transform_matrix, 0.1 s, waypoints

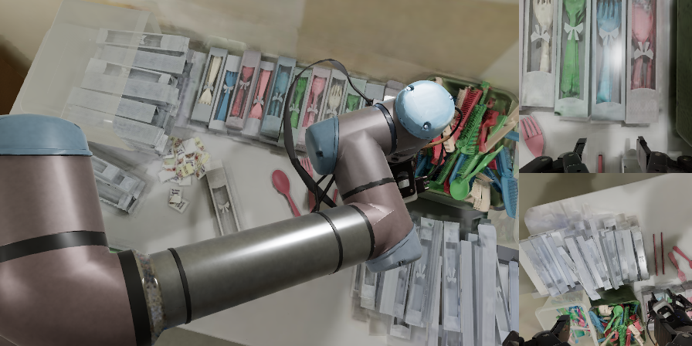R 371 -373 401, 44 1 -90, 4 100 3, 87. L 607 -164 73, 0 0 -100, 21 -98 0, 55. Camera 310 -59 856, 24 11 -96, 42 -91 0
right matrix: -0.896 0.037 0.443 0.371 0.048 0.999 0.014 -0.373 -0.442 0.034 -0.897 0.401; gripper: 0.087
left matrix: 0.977 0.214 0.002 0.607 0.214 -0.977 0.000 -0.164 0.002 0.001 -1.000 0.073; gripper: 0.055

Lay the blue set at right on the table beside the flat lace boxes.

left matrix: 0.980 0.198 0.000 0.610 0.198 -0.980 0.002 -0.160 0.000 -0.002 -1.000 0.041
